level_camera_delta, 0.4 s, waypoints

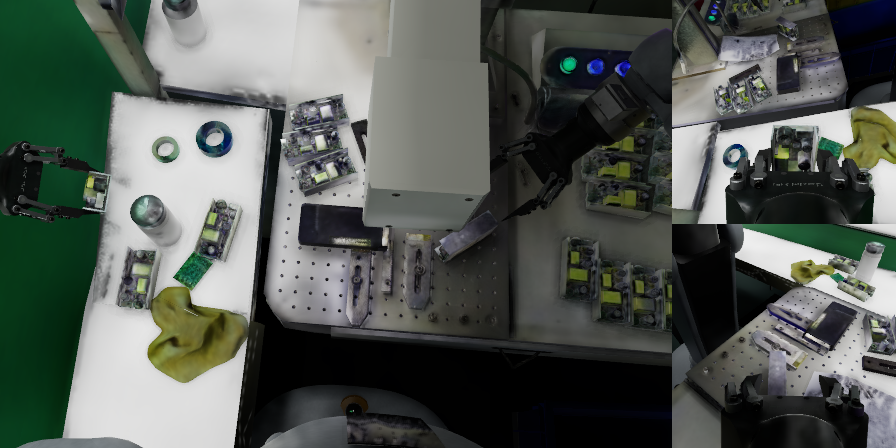R 241 858 322, -65 68 -35, -50 -2 87, 69. L -328 758 294, 65 75 10, -11 23 -97, 51. Camera 973, 0 95 31, 100 0 0

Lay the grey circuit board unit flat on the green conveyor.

R533508507504497488501 L430524525505507545484
